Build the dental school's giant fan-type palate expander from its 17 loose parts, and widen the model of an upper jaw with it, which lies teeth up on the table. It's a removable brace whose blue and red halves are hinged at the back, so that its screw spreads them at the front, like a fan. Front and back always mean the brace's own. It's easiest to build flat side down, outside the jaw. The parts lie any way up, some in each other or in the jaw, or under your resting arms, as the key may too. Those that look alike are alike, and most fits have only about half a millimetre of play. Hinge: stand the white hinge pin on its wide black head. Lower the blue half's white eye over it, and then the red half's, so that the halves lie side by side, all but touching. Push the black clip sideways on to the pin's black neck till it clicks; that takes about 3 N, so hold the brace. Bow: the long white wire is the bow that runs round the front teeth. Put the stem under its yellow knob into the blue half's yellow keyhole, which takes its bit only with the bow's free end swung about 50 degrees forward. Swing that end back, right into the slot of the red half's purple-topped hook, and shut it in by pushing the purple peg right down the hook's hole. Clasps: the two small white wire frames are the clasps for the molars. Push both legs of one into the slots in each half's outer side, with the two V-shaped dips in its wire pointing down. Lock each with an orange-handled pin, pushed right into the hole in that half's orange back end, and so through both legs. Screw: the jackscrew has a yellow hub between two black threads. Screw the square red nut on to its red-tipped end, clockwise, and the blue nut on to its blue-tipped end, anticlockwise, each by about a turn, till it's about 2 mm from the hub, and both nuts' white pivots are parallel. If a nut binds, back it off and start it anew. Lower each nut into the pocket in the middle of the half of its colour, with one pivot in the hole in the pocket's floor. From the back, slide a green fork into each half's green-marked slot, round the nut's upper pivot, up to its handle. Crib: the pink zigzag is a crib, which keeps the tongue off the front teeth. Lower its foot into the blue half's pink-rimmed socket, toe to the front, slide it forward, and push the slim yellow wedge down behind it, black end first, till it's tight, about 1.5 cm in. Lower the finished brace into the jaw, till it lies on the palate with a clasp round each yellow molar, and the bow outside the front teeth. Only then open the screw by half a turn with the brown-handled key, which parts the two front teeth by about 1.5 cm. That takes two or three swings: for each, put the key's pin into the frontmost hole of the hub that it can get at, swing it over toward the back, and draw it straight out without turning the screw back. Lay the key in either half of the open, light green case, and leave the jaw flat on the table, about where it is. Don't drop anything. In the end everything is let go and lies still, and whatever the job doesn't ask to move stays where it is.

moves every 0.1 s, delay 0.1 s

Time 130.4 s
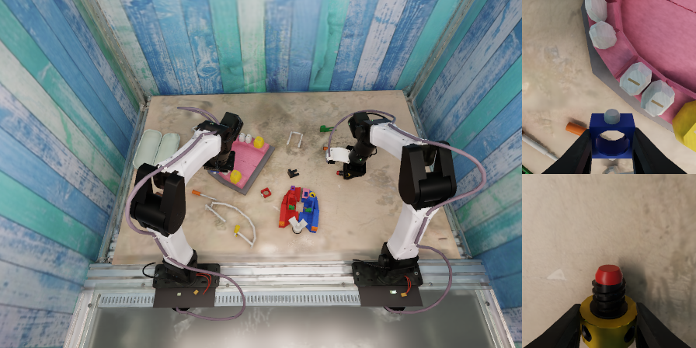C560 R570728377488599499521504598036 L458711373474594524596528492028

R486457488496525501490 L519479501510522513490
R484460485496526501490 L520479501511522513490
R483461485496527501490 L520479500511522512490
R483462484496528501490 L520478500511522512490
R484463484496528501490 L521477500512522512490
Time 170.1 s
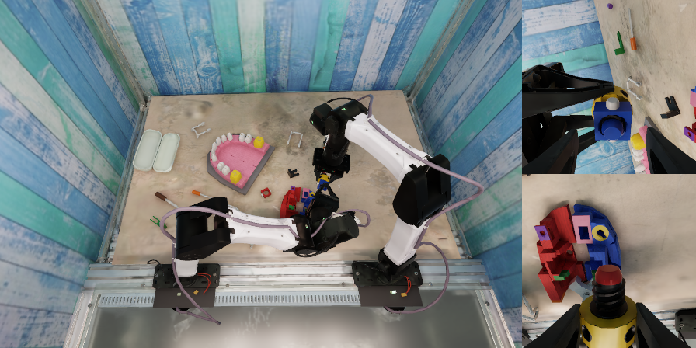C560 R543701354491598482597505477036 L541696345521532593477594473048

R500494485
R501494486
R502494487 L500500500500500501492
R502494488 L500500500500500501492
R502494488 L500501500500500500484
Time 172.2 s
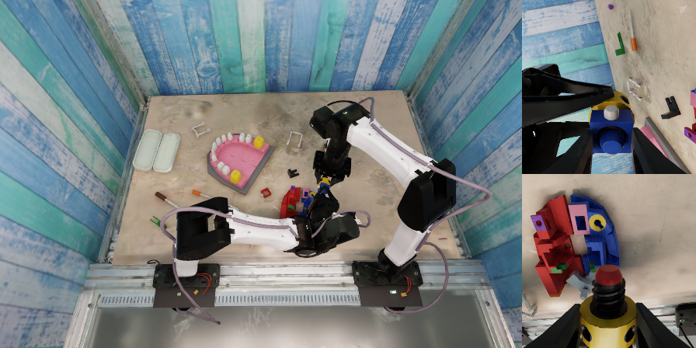C560 R543699351491598484597505476036 L542696345521531593478594473027

hold
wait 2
L500500500498497492490
L500501500496494483490
R500499499 L500501500491489466490
L500501500488484453490
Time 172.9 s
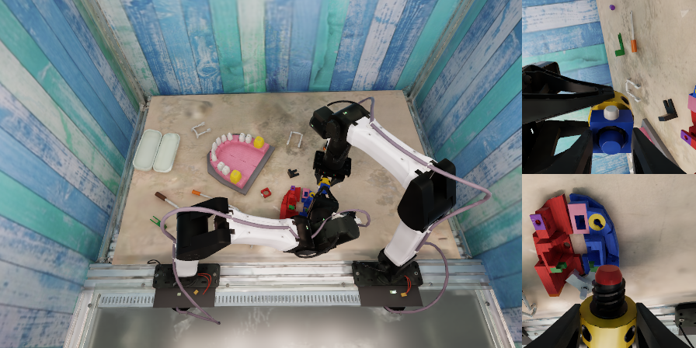C560 R543699350491598483597505476036 L542696344521531593489595471027

R499499499 L500501500485481443490
L500501500484479439490
R499498499 L499501500483478436490
R499498499 L499501500483478435490
R499498499 L499501500483478435490
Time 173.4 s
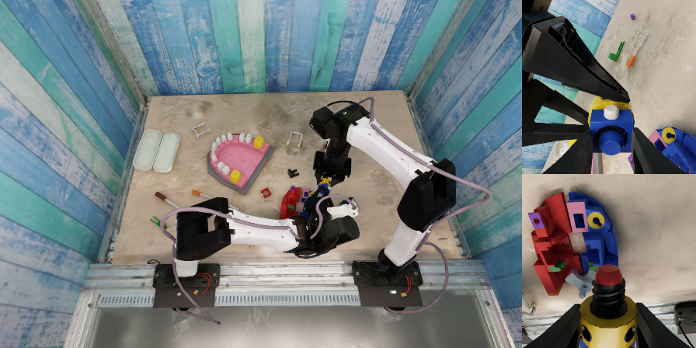C560 R543699350491598483597505476036 L542696344521531593559572462027

R499498500 L499501500483478435490
R498498500 L499501501485481444490
R498498500 L499501501487484453490
R498498501 L499501501491489469490
R499498501 L499501501494493481490
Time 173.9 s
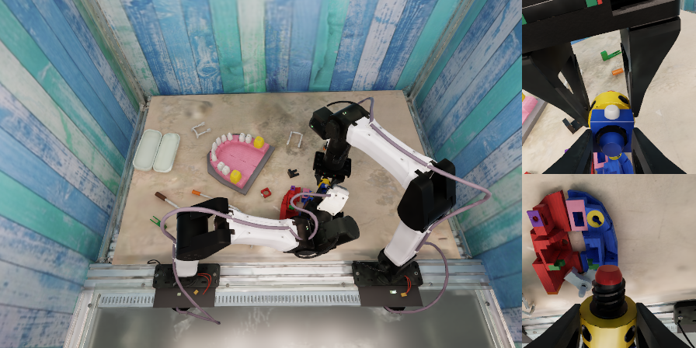C560 R543699350491598483597504476036 L542696344521531593595516473027

R499498501 L499501501496496490490
R499498501 L499501501498498495490
R499498501 L499501501498499497490
R499498501
R499498501
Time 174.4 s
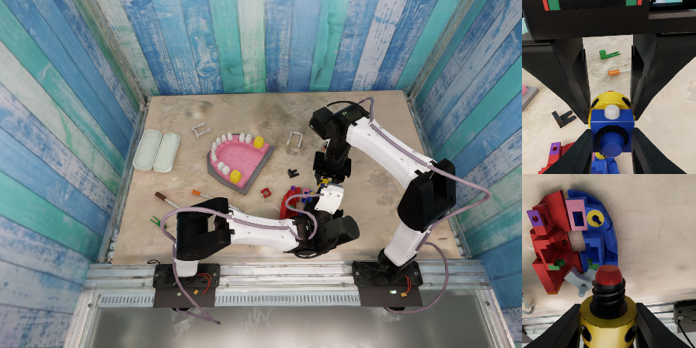C560 R543699350492598483597504476036 L542696344521531593597507475027

R499498501
R499498501
R499498501
R499498501
R499499501
R499499501
R499499501 L500501500500500502518
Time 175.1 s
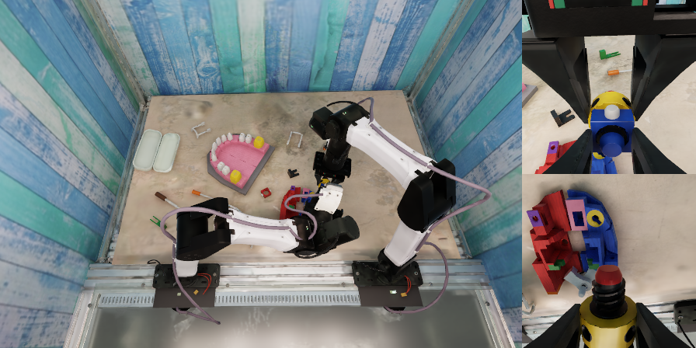C560 R543699350492598483597504476036 L542696344521531593597506476027

R499499501 L500501500500500502518
L500500500500500501513
R502502503 L502497500
R503503504 L503495499
R503503504 L502495499
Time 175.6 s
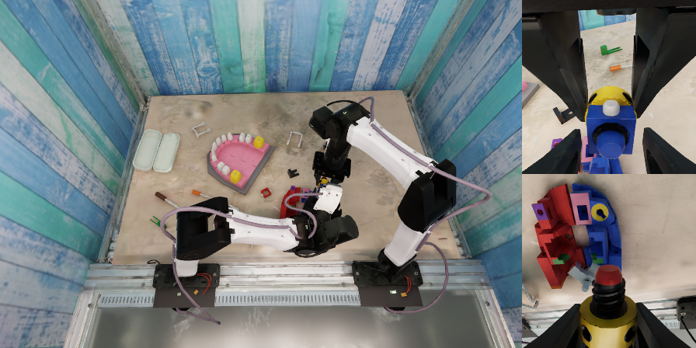C560 R542698349490598482597506476036 L541697345521533592597508475043

R502503504 L502495499
R502503504 L502495499
R502503504 L502495498
R502503505 L502495497
R503504508 L500493493
R503505510 L498492490
R501505510 L498492490
R501506511 L496492490
R501506513 L494491492
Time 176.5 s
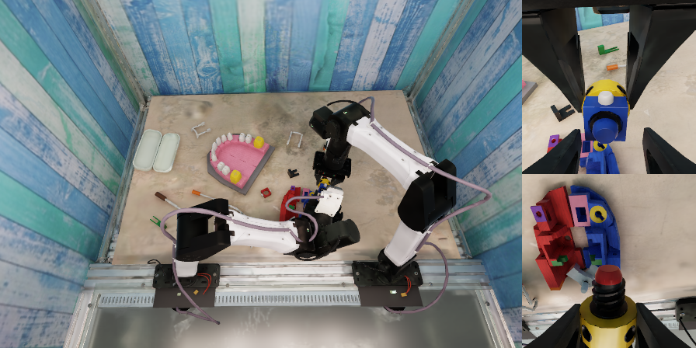C560 R543698349490598482597505476036 L542697342522533592596507474043

R501507514 L493490492
R500507514 L494489493
R500508514 L494488493
R500510515 L494486492
R500510514 L494487494
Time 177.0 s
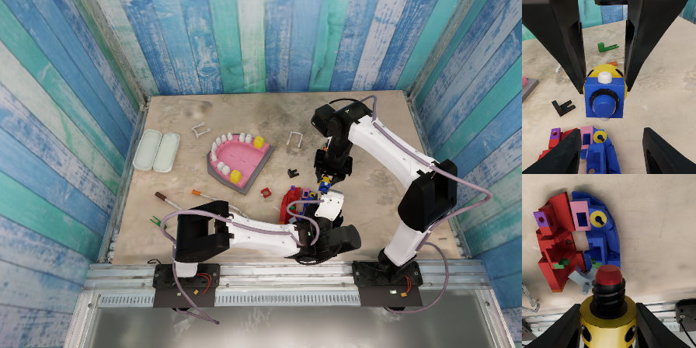C560 R543697351489598483597506475036 L541697339521533592596508475043

R500510512 L494487496
R499510510 L494488499
R499509510 L494487500
R499509510 L494487500
R499508509 L495487500
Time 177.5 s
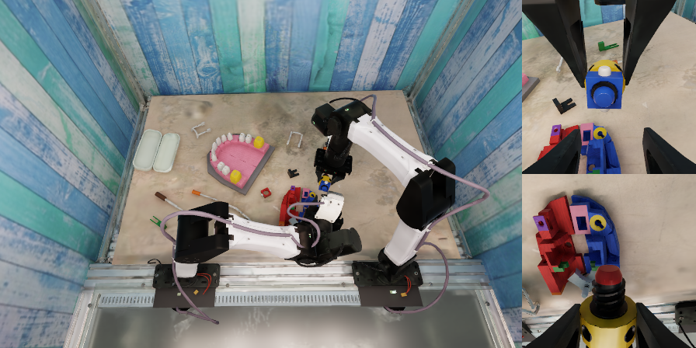C560 R544699352490598482597505476036 L541697338521533592596508475043

R499505506 L496488499
R499501503 L497491499
L499496499
hold
hold
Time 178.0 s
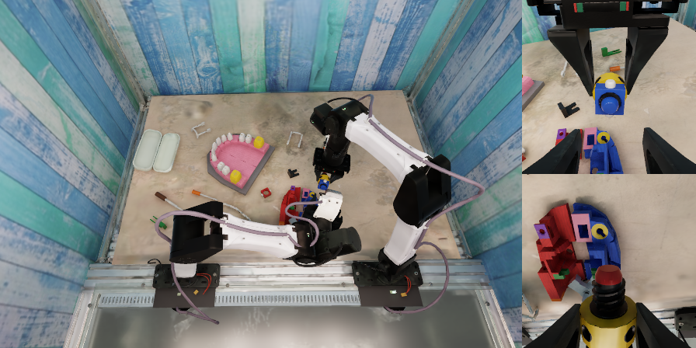C560 R543700354490598483597506477036 L540693338521531593597507476043

hold
hold
L497502495499500503500
L494502490498501505500
R512498502503499500490 L491505494496502510500
R524495504506497501490 L489508501494503515500
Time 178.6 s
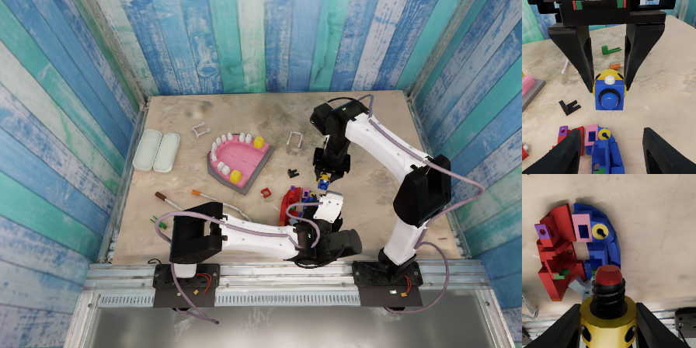C560 R544700354490598483597506477036 L539694336520533592596510475043

R538493503509497501490 L488509508492504517500
R545489497510497501490 L488510511490505518500
R545485494511496501490 L487512513490505519500
R543484493512496500490 L488513512489506519500
R543488492511496499490 L489513511488507518500
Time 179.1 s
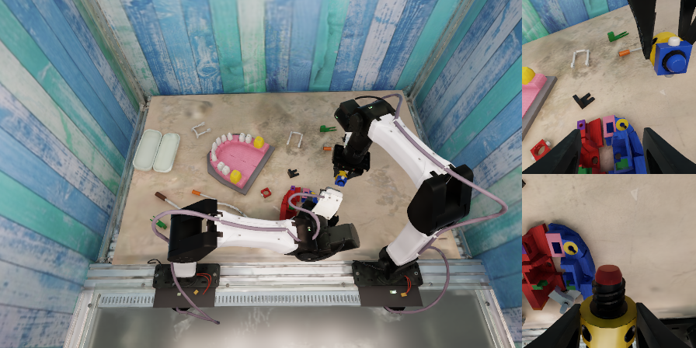C560 R560697356489599493597509477036 L535695339516543589593525472043

R543491491510496498490 L488513510488507518500
R543491490510496497490 L488512510487507517500
R543491489510496497490 L488512510487507517500
R543491487510496496490 L487513509487507516500
R543492486510496495490 L486514509486508516500
